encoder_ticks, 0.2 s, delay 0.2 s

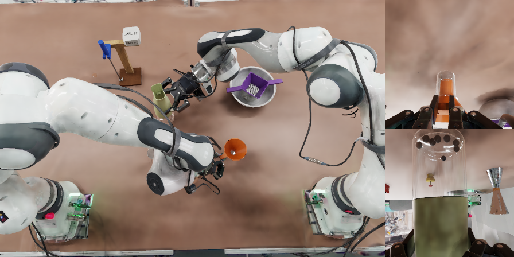R joints 26 51 23 -91 73 118 43, 337 136 137, -56 80 -23, -82 -57 0, 68. L joints -50 28 -28 -125 127 154 49, 138 -98 92, 35 -61 -71, 87 49 1, 16. Camera -82 9 1055, 33 0 -94, -1 -100 -1
2344,2629,2310,1014,2884,3393,2536,68,1476,2363,1726,625,3496,3802,2606,16

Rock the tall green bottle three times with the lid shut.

2344,2629,2310,1014,2884,3393,2536,28,1468,2377,1726,636,3499,3787,2592,0
